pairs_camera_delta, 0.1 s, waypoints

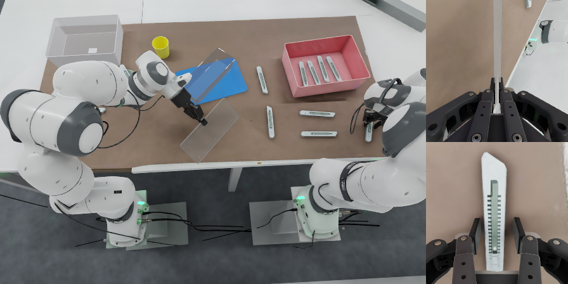R 683 -74 1107, 2 37 93, 96 26 -12, 41. L -39 -81 1063, 64 68 36, 45 5 -89, 8. Camera 1026, -2 -37 -93

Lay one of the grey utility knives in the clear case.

R: position x=-1 y=+0 z=-3 rotation rx=+0.4 ry=+0.4 rz=+0.1 grip=+1 | L: position x=+1 y=-1 z=+0 rotation rx=-0.7 ry=+0.5 rz=-0.1 grip=-8
